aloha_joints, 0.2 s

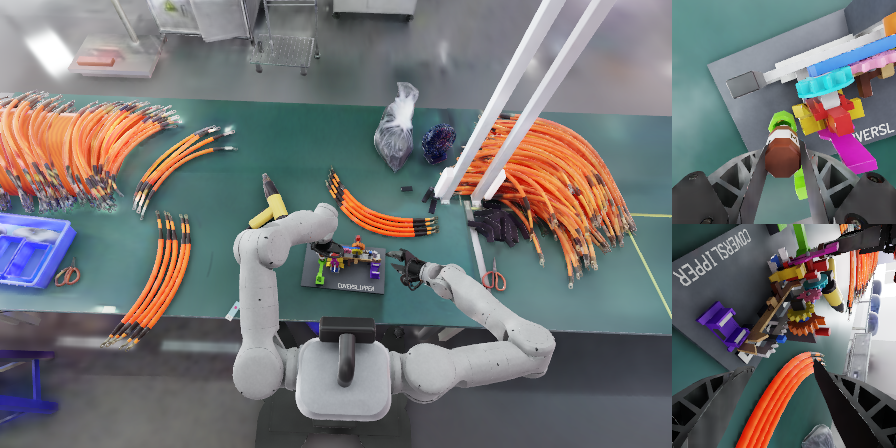R joints -8 -11 -25 -107 -19 -17 3, 439 -182 147, 51 64 -57, 41 39 82, 59. L joints -24 -84 60 -78 -161 48 16, 458 82 124, -4 2 -100, -40 -92 0, 26. Camera -104 26 1395, 48 0 -88, 3 -100 1
[-0.426, -1.466, 1.055, -1.357, -2.814, 0.844, 0.273, 0.31, -0.141, -0.195, -0.431, -1.864, -0.337, -0.290, 0.059, 0.71]

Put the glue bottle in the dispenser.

[-0.422, -1.469, 1.056, -1.356, -2.811, 0.838, 0.272, 0.00, -0.141, -0.195, -0.431, -1.864, -0.337, -0.290, 0.059, 0.71]
